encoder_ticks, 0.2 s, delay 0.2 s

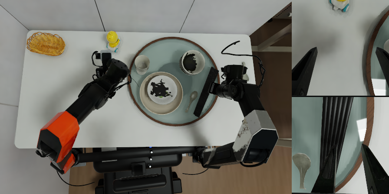R joints -3 105 -75 47 -2 11, 316 -364 67, 23 -5 -97, -28 -96 -2, 31. L joints -39 116 -97 34 26 -31, 402 115 143, 70 5 -71, 6 -100 -1, 81. Camera 150 7 853, 17 -5 -98, -1 -100 5
2009,3247,1193,2582,2029,2172,31,1607,3369,950,2431,2348,1695,81

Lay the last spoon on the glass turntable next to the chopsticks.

1880,3282,1184,2494,2075,2004,32,1607,3369,950,2431,2348,1695,82
